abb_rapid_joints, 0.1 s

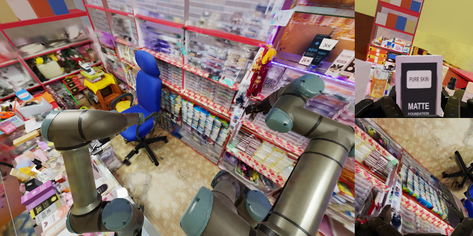R joints 44 -128 112 -96 -70 -40, 372 -367 413, 49 -1 -87, 1 100 -1, 87. L joints 89 -58 101 -51 -43 -9, 352 631 129, -65 75 -9, 71 65 26, 63. Camera -128 65 925, 68 -4 -73, -5 -100 1
T_ROB_R: MoveAbsJ [44.5,-127.8,111.7,-96.5,-70.5,-40.3], vmax, fine, tool0;
T_ROB_R: g_MoveTo 87.4;
T_ROB_L: MoveAbsJ [89.1,-57.6,100.8,-51.3,-42.6,-8.7], vmax, fine, tool0;
T_ROB_L: g_MoveTo 62.8;

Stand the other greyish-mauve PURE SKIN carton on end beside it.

T_ROB_L: MoveAbsJ [86.8,-56.9,102.7,-48.6,-39.7,-1.8], vmax, fine, tool0;
T_ROB_L: g_MoveTo 62.5;
